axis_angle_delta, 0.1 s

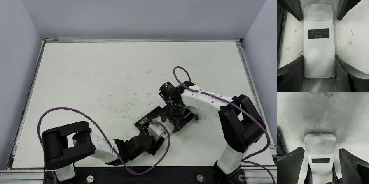R 227 -119 28, 3 -7 -100, -75 -66 2, 62. L 170 -53 19, 59 -66 -47, -75 -67 1, 54. Camera -153 26 947, 51 0 -86, -1 -100 0

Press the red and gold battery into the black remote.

right position: 0.1 0.1 1.2; rotation: 0.97 -0.25 0.00 0.4; gripper: 6.2
left position: -0.6 1.2 -1.6; rotation: 0.91 0.31 -0.27 4.6; gripper: 2.0
